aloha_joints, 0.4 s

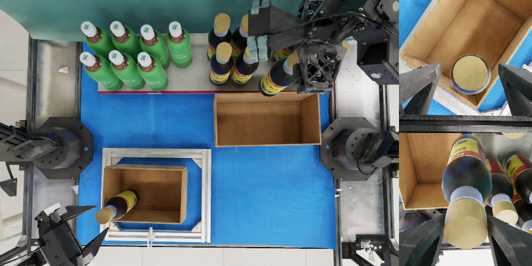R joints -30 1 -26 0 114 -29, 170 -178 383, 1 1 -100, 100 -3 1, 35. L joints -65 -19 24 36 89 -99, -168 253 271, 31 -50 -81, -84 -54 1, 53. Camera 3 2 870, 6 2 -100, 0 -100 -2
[-1.130, -0.339, 0.426, 0.623, 1.554, -1.723, 0.88, -0.525, 0.019, -0.449, -0.001, 1.987, -0.501, 0.58]

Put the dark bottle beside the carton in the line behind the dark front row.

[-1.130, -0.339, 0.426, 0.623, 1.554, -1.723, 0.89, -0.637, 0.079, -0.479, -0.003, 1.971, -0.907, 0.00]
